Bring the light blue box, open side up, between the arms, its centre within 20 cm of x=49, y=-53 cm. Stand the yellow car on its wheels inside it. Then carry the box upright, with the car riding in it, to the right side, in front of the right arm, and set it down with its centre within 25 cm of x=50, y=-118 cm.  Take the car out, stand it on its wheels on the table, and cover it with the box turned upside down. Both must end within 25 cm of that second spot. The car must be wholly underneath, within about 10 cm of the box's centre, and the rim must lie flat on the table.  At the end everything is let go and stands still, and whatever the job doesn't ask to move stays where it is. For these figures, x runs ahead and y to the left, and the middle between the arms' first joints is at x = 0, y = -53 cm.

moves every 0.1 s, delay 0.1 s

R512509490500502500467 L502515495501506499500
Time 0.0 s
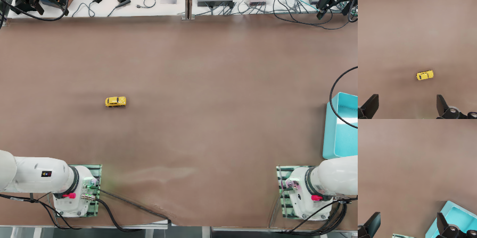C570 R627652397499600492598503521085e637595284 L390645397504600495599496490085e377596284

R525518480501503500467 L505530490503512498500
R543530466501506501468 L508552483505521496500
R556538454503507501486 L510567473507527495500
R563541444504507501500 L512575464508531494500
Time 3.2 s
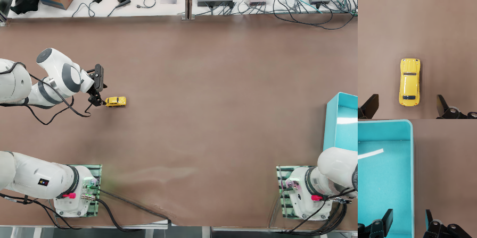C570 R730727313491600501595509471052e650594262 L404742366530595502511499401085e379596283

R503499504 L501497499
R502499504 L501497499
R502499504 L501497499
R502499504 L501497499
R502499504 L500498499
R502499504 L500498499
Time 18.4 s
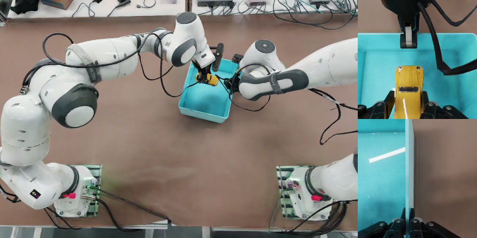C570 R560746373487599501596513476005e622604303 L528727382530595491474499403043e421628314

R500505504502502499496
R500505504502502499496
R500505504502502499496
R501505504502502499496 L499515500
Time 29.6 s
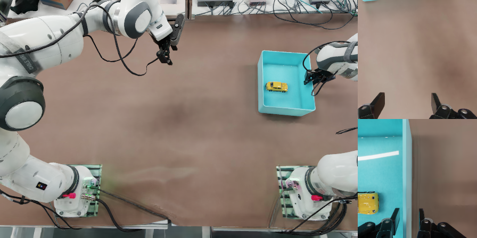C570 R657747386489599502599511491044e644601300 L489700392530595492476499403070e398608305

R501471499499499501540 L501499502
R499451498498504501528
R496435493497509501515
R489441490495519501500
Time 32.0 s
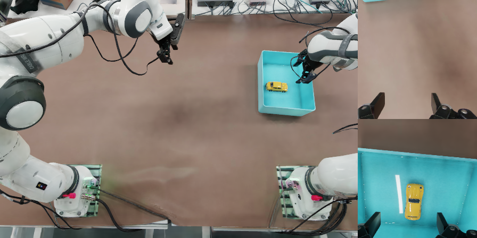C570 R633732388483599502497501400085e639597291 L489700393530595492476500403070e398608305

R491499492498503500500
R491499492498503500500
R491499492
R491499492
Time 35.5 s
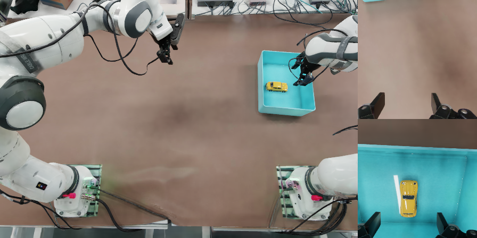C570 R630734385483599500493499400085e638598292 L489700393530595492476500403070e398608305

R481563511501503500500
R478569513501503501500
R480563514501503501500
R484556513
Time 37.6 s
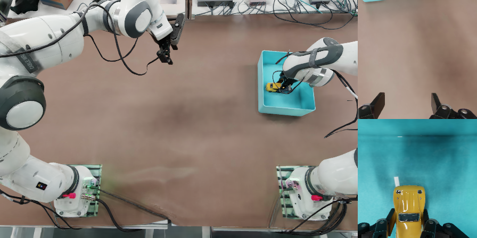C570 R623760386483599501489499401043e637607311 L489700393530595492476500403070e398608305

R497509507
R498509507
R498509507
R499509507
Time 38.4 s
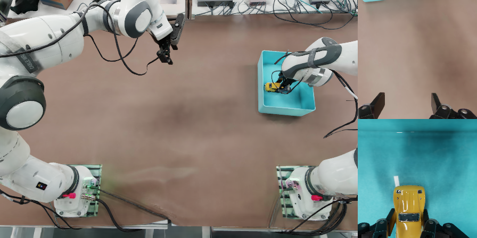C570 R622760387483599501490499401043e637607311 L489700393530595492476500403070e398608305

R502509506
R502509506
R502509506
R502509506
R502509506
R502509506
R502509506
R502509506
R502509506
R502494506
R502480506
R502454506
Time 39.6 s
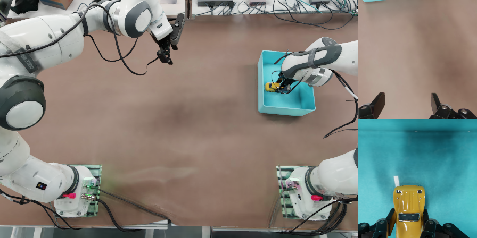C570 R622759387483599501490499401043e636606309 L489700393530595492476500403070e398608305

R502429503
R508408498
R516397492
R539409486
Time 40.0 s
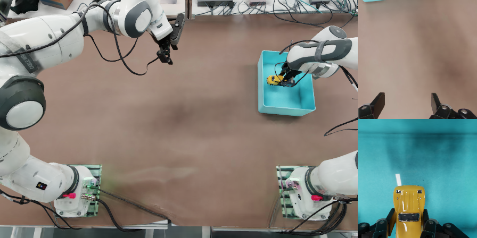C570 R622741391482598502490500400043e637601300 L489700393530595492476500403070e398608305

R560427482
R580456481
R592479480
R596493480
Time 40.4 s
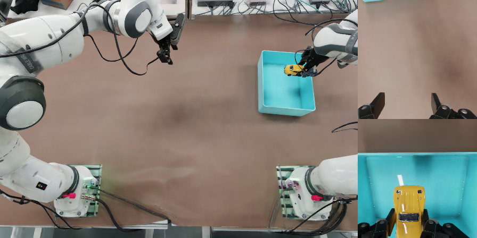C570 R640723389482598504488501401043e640596287 L489700393530595492476500403070e398608305

R595499480498497499490
R592501482498497499490
R590503485498497499490
R579524489498497499490
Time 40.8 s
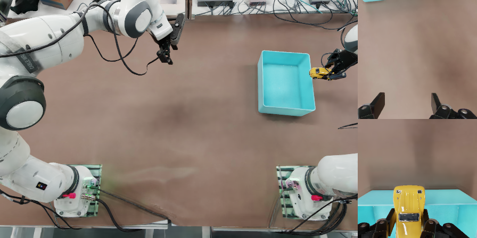C570 R668724384482598504488502401043e645597287 L489700393530595492476500403070e398608305

R568544491498497499490
R544566495497497499490
R525581501
R511578504
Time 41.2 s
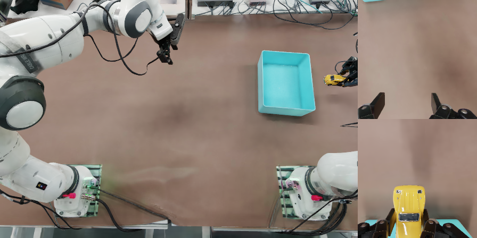C570 R684738381483598502489500401043e649601297 L489700393530595492476500403070e398608305

R505569505
R504548506
R504530506
R504516506
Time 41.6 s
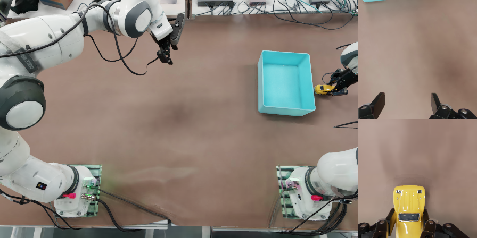C570 R684759381484599500490498401043e652608310 L489700393530595492476500403070e398608305

R504510505503499501490
R503504503503499501490
R503501503
R503501503
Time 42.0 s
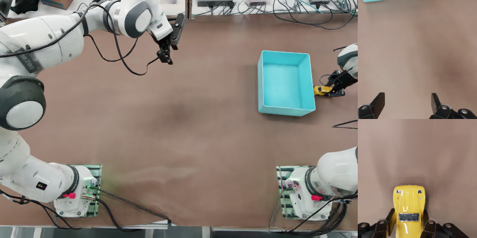C570 R685761381483599500490499401043e653610313 L489700393530595492476500403070e398608305

R502501502
R502501502
R502501502
R502501502
R502501502
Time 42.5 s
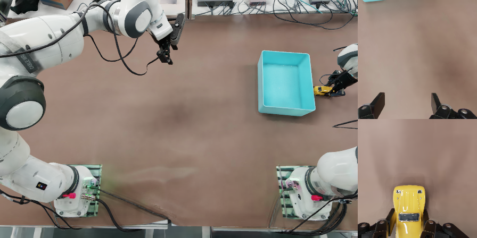C570 R685761382484599501490499401043e653610313 L489700393530595492476500403070e398608305

R502501501
R502500501
hold
hold
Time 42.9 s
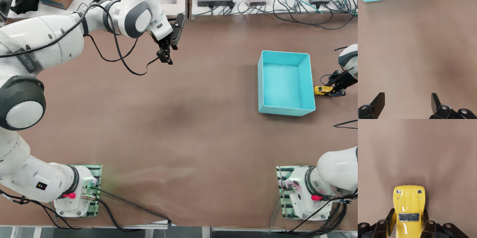C570 R685761382483598502490500400043e654610313 L489700392530595492476500403070e398608305

hold
hold
R499500501500500500520
R499500501500500500520
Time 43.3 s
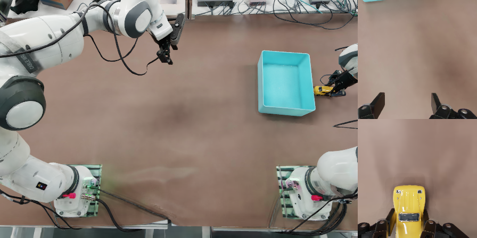C570 R685761382483598502490500400043e654610313 L489700393530595492476500403070e398608305

R499500501500500500520
R499500500500500500513
R502485498
R505470497
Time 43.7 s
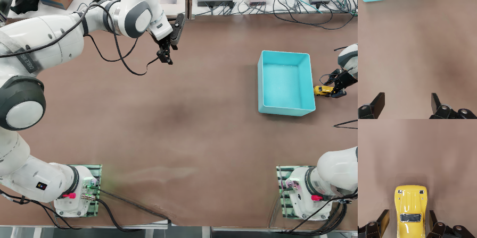C570 R685761383483599503491501400063e654609312 L489700393530595492476500403070e398608305

R508444498499500501500
R509421496498500502500
R498408505497501507500
R486405515496502512500
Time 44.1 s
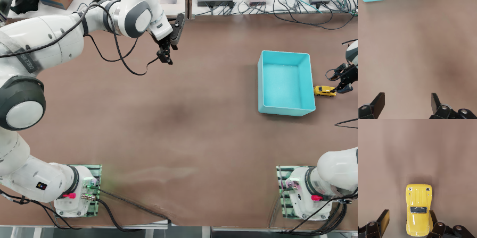C570 R688747386481598504492503400063e653606307 L489700393530595492476500403070e398608305

R468427531495502517500
R457451545494502521500
R448476556494503524500
R444494563493502526500
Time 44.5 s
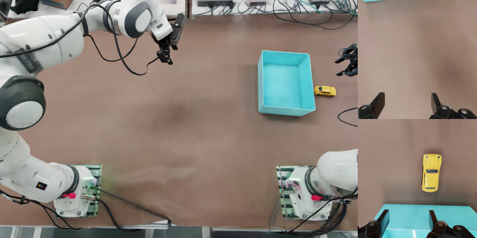C570 R676725399462592505491502400063e652605305 L489700393530595492476500403070e398608305

R447503565492502526500
R451505564491502525500
R462503553492502521500
R470499543493501517500
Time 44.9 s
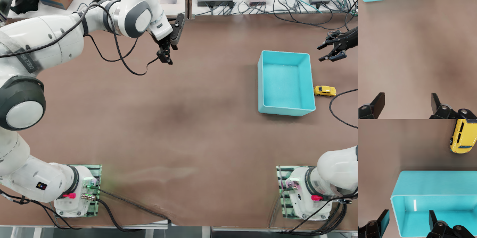C570 R659726418440580503491497400063e656615318 L489700393530595492476500403070e398608305

R484496525494501511500
R493493510494501506500
R499491500494501503500
R499489495494501502500
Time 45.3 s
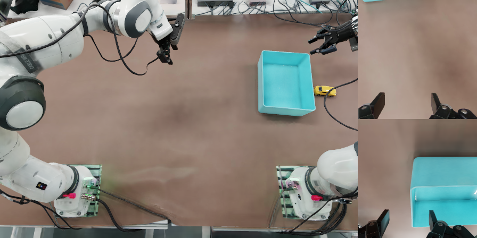C570 R655728426434575502492496400063e658623325 L489700393530595492476500403070e398608305

R499489494494501502500
R498491493494502502500
R498493493494502501500
R498493492494501501500
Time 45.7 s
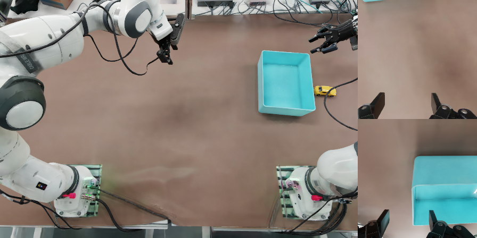C570 R655727426433575502491495400063e659623326 L489700393530595492476500403070e398608305

R498494492494501501500
R499494492494501501500
R499494492494501501500
R499494492494501501500
R499494492494501501500
R499494492494501501500
R500495493495501501500
R501496495497500500500
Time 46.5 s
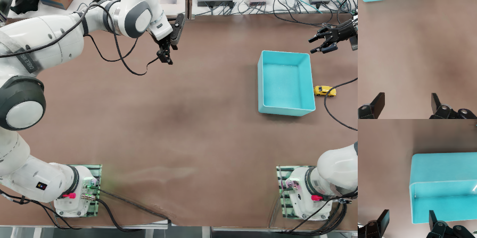C570 R654726425432573501490492401063e659623326 L489700393530595492476500403070e398608305

R502499496
R502500497
R502500497
R502500497
R502500497
R501501497
R502501497
R502501497
R502501497
R502501497
R502501497
R502501497
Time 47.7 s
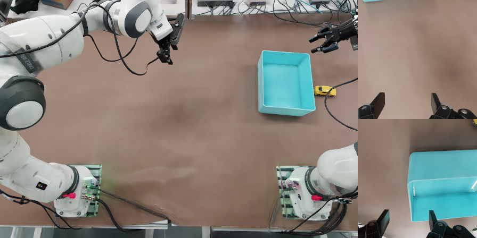C570 R654725425432573500490491401063e659623326 L489700393530595492476500403070e398608305

R501501498
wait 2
R496509500
R491519500
R484534501
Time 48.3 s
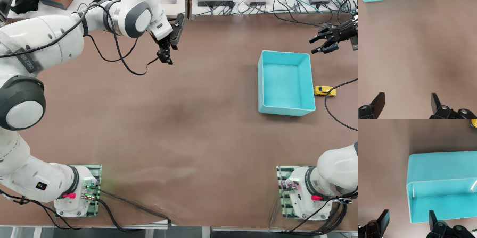C570 R654726424432574499491490401063e659624326 L489700393530595492476500403070e398608305

R477547502
R476550504
R477547505
R482537506503501499500
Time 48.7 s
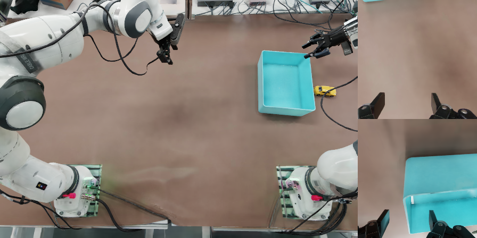C570 R649739423433574496491487401063e658627329 L489700393530595492476500403070e398608305

R486528506504501500500
R491516506505501501500
R493508505505501501500
R495504505505501501500
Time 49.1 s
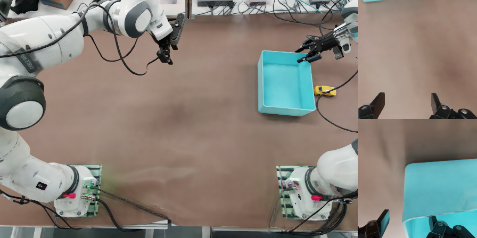C570 R646745424433574495491486401063e658630331 L489700393530595492476500403070e398608305

R496503505505501501500
R496503505505501501500
R496503505505501501500
R496503505505501501460
R496503505505501501460
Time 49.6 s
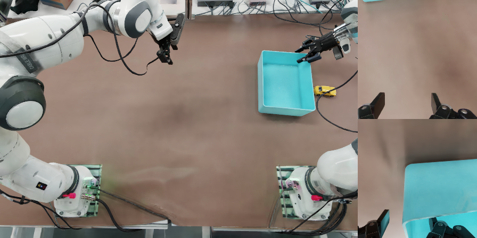C570 R646745424433574496491487401061e658630332 L489700393530595492476500403070e398608305

R496503503504501501460
R496502501503501500460
R497500500501500500472
R498499500501500500481
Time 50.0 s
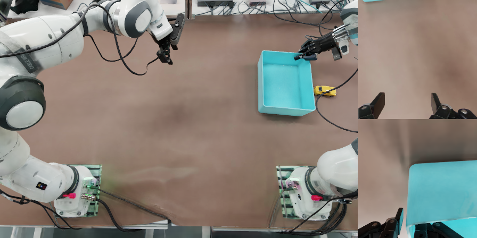C570 R646746425433574499490490401005e657630332 L489700393530595492476500403070e398608305

R498498500
R498497500
R498497500
R498497500
R498497500
R498497500
R498497499
R498498499
R498498499
R498497499
R498498499
R498498499
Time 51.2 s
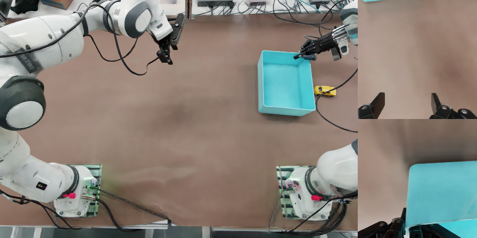C570 R646746425433574500490491401005e657630331 L489700393530595492476500403070e398608305

R498498499
R498497499
R498498499
R498498499
R498498499
R498498499
R498498499
R498498499
R499482500498500500496
R500467500496500500496
R502445499494500494496
R505426497492501488496
R510417494490500479495
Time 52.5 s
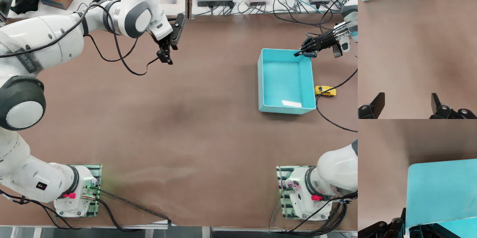C570 R645738427436577500490492401006e654625328 L489700393530595492476500403070e398608305

R511415491490500472495
R514422490490500468495
R517431489491501467495
R521443489491501466495
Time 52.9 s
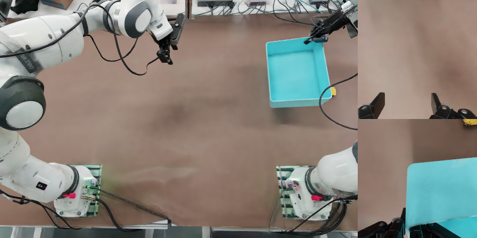C570 R647714427460592495489490401006e647615321 L489700393530595492476500403070e398608305

R526451491491501466495
R531458493492501465495
R533462496492502464495
R536465497493502463495
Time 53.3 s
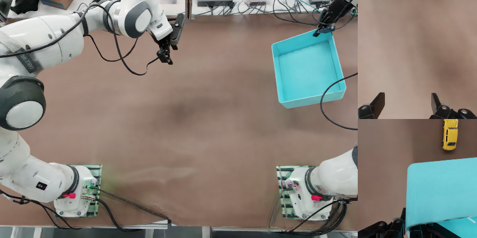C570 R651702425492599490487489401006e640610316 L489700393530595492476500403070e398608305

R537467497493502463495
R538470498494502463495
R539472498494502462495
R541477499494502461495
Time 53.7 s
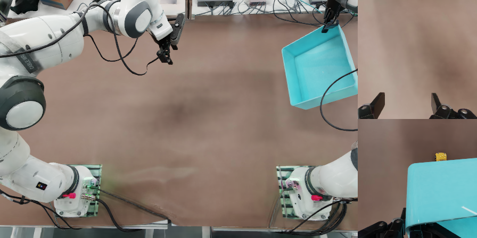C570 R657696423524596486485490402005e634610315 L489700393530595492476500403070e398608305

R542481501495502461496
R544485503495501460496
R545487504495501460496
R545485503495500459496
